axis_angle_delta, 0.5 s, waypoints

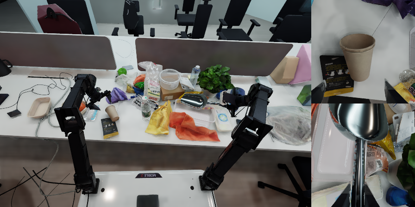R 383 -431 200, 46 48 -75, 89 -21 41, 17. L 440 290 122, 6 -26 -96, 49 -83 26, 79. Camera -128 -14 840, 63 -3 -78, -3 -100 2

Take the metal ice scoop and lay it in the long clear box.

right position: -0.3 0.8 0.4; rotation: 0.97 0.10 0.21 2.8; gripper: 0.0
left position: -0.2 -0.2 0.0; rotation: -0.79 0.61 -0.03 1.2; gripper: 8.0
